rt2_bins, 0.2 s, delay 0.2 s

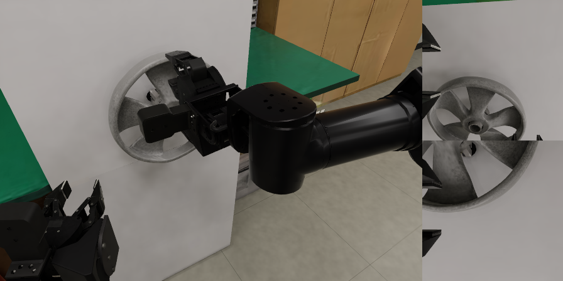R 655 -203 304, 99 -13 3, -3 3 100, 48. L 612 39 159, 82 -58 -1, -58 -82 0, 49. Camera 189 81 559, 60 -49 -63, -63 -78 0

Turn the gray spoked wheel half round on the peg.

0 123 128 128 128 129 127 139 128 128 128 128 128 128 133
